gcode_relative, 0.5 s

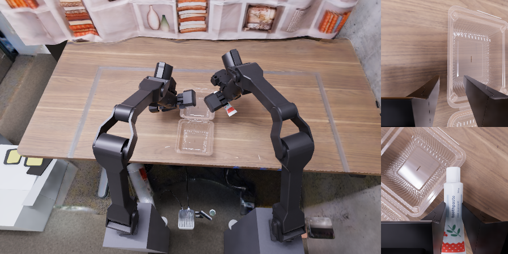R 454 -65 88, 29 19 -94, 59 -81 1, 15. L 441 105 57, 34 -36 -87, -5 -93 37, 31. Camera -90 43 826, 49 2 -87, 4 -100 0

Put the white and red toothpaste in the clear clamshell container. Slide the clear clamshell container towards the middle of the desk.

T1 G91 G1 X0.0 Y0.0 Z0.0 A0.0 B0.0 C0.0 S8.8
T2 G91 G1 X-8.6 Y2.5 Z21.2 A0.6 B-0.5 C0.4 S24.2
